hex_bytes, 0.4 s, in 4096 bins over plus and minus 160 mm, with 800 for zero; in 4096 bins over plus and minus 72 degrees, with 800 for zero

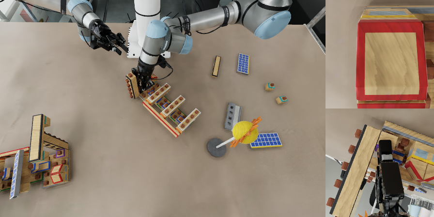R -159 520 542, 75 22 -63, 56 32 77, 43. L -85 649 419, -27 93 -26, 70 0 -72, 32. Camera 697, 5 90 43, 100 -5 0

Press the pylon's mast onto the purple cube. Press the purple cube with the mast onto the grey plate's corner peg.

80080080080080080083681F804827800800800FFF
